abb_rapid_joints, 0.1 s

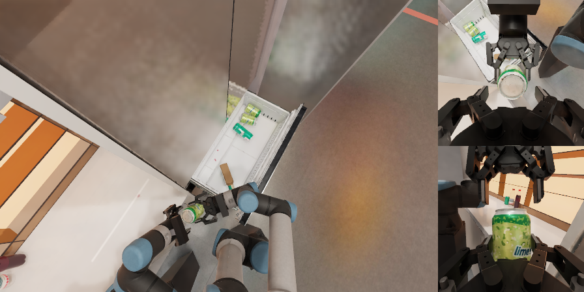R joints -224 -105 145 -59 -36 183, 290 -67 443, 15 97 -19, 97 -11 20, 63. L joints -242 -117 135 -136 -95 36, 282 -32 508, 14 -45 -88, -97 10 -21, 85. Camera 233 -170 1432, 27 -13 -95, -46 -89 0
T_ROB_R: MoveAbsJ [-223.8,-104.9,145.0,-58.6,-36.4,183.4], vmax, fine, tool0;
T_ROB_R: g_MoveTo 62.9;
T_ROB_L: MoveAbsJ [-241.8,-116.8,135.1,-135.7,-94.8,35.8], vmax, fine, tool0;
T_ROB_L: g_MoveTo 84.8;

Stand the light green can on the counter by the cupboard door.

T_ROB_R: MoveAbsJ [-223.8,-104.9,144.9,-58.6,-36.4,183.4], vmax, fine, tool0;
T_ROB_R: g_MoveTo 47.9;
T_ROB_L: MoveAbsJ [-242.1,-114.8,135.9,-138.3,-94.7,35.6], vmax, fine, tool0;
T_ROB_L: g_MoveTo 84.9;
